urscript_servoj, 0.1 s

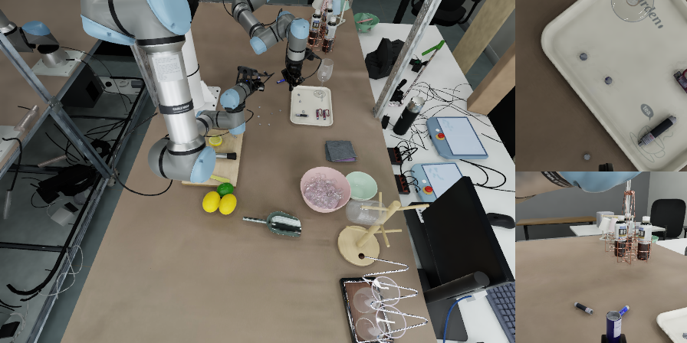R joints 17 -68 89 2 87 13, 350 -15 174, 34 88 -34, 93 -36 0, 12. L joints -36 -151 -74 -85 -115 -113, 518 -15 138, 0 0 -100, 76 -65 0, 3. Camera 417 -1132 1011, -3 57 -82, 100 6 0
servoj([0.2942, -1.1933, 1.5536, 0.0362, 1.5101, 0.2293]) # right
rq_move(220) # right
servoj([-0.6284, -2.6386, -1.2904, -1.4849, -2.0080, -1.9685]) # left
rq_move(246) # left

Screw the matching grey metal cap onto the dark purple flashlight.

rq_move(255) # right
servoj([-0.5957, -2.5976, -1.5178, -1.3056, -1.9870, -2.0048]) # left
rq_move(254) # left
